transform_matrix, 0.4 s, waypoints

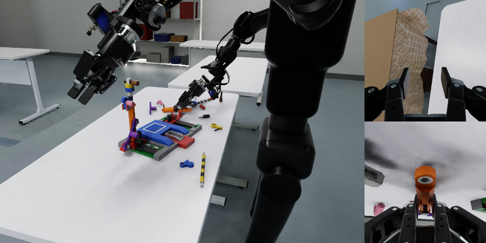R 498 -190 18, 63 30 -71, -44 90 0, 22. L 458 466 282, 38 61 -70, 21 -79 -58, 47. Camera 28 912 470, 34 -85 -40, -93 -37 0
right matrix: -0.638 -0.436 0.634 0.498 -0.312 0.900 0.305 -0.190 -0.703 -0.003 -0.711 0.018; gripper: 0.022
left matrix: 0.902 0.210 0.376 0.458 -0.071 -0.788 0.612 0.466 0.425 -0.579 -0.696 0.282; gripper: 0.047

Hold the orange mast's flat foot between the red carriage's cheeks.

right matrix: -0.638 -0.439 0.633 0.497 -0.314 0.898 0.308 -0.189 -0.704 -0.002 -0.711 0.043; gripper: 0.000
left matrix: 0.901 0.219 0.374 0.455 -0.020 -0.841 0.541 0.442 0.433 -0.495 -0.753 0.284; gripper: 0.048
